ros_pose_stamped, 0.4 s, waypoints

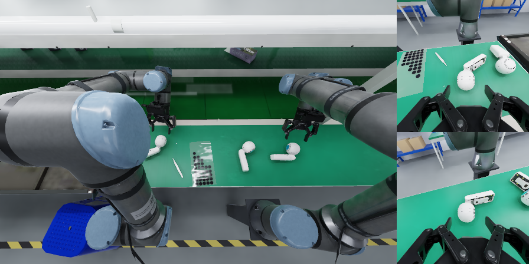R 356 -505 70, -66 6 -75, 21 97 -11, 87. L 403 201 69, -65 14 -75, 19 98 2, 88. Camera 70 3 748, 44 0 -90, 0 -100 0
right_pose: {position: {x: 0.3564, y: -0.5045, z: 0.0698}, orientation: {x: -0.119, y: -0.929, z: 0.015, w: 0.352}}
right_gripper: {position: 0.0875}
left_pose: {position: {x: 0.4026, y: 0.2008, z: 0.0686}, orientation: {x: -0.085, y: -0.931, z: -0.043, w: 0.351}}
left_gripper: {position: 0.0876}

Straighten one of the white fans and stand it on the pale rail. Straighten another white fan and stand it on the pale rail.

right_pose: {position: {x: 0.3190, y: -0.5016, z: 0.0278}, orientation: {x: -0.122, y: -0.929, z: 0.017, w: 0.350}}
right_gripper: {position: 0.0836}
left_pose: {position: {x: 0.3669, y: 0.2088, z: 0.0268}, orientation: {x: -0.091, y: -0.929, z: -0.040, w: 0.356}}
left_gripper: {position: 0.0832}
